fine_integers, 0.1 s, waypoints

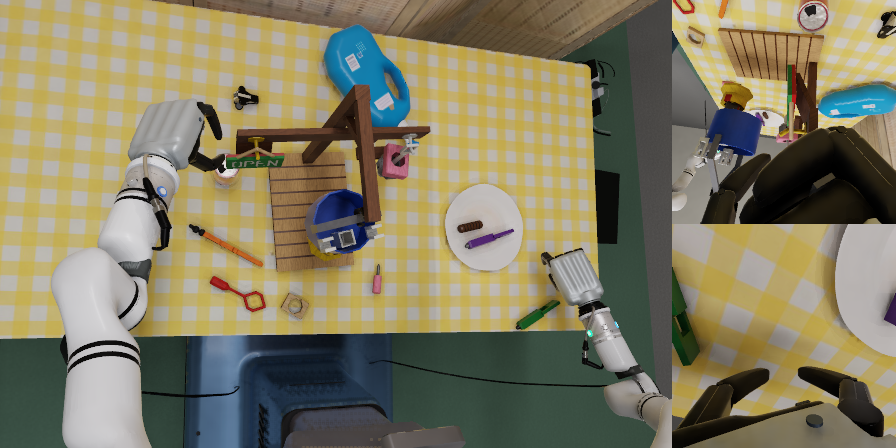R 346 -508 57, 13 -17 -98, 90 42 5, 23, tips -7 76 133, -5 123 139, -14 89 85, -32 88 81, -51 93 79. L 532 249 309, -3 -72 -69, 99 8 -12, 22, tips 13 73 133, 16 119 139, 20 86 84, 37 87 77, 56 94 73. Camera 347 258 1032, 10 -25 -96, -1 -97 25
34582,-50796,5749,15809,24758,-1004,2350,-695,7609,13273,-536,12303,13887,-1387,8879,8538,-3190,8817,8120,-5101,9329,7867,53217,24932,30894,16560,18813,-8326,2232,1290,7282,13305,1560,11911,13930,2019,8638,8383,3740,8748,7722,5556,9411,7261

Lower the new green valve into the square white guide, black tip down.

31280,-52422,5257,16132,24691,-662,3059,-696,7676,13255,-532,12245,13865,-1387,8879,8538,-3189,8817,8120,-5102,9329,7871,53195,24915,30965,16556,18843,-8215,2714,1286,7401,13270,1558,11798,13886,2019,8638,8382,3740,8748,7722,5556,9411,7260
